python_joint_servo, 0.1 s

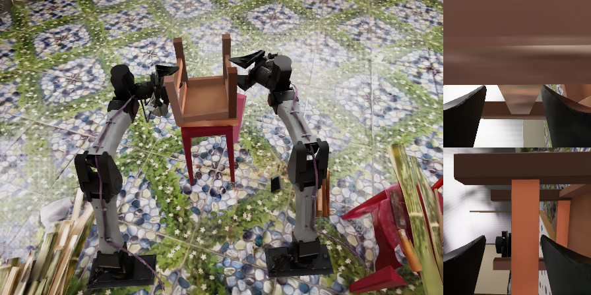R joints 6 127 121 7 -39 91, 593 -114 635, 70 71 2, 1 2 -100, 72. L joints -7 126 120 8 74 90, 560 87 628, 16 -99 1, 2 0 -100, 72. Camera -153 -43 1234, 56 -2 -83, -5 -100 -2
right.servo_j([0.103, 2.208, 2.108, 0.126, -0.688, 1.592])
right.gripper.move(0.072)
left.servo_j([-0.125, 2.207, 2.086, 0.134, 1.285, 1.577])
left.gripper.move(0.072)

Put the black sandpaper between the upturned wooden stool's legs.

right.servo_j([0.112, 2.230, 2.105, 0.106, -0.729, 1.570])
right.gripper.move(0.087)
left.servo_j([-0.121, 2.222, 2.068, 0.146, 1.254, 1.561])
left.gripper.move(0.074)
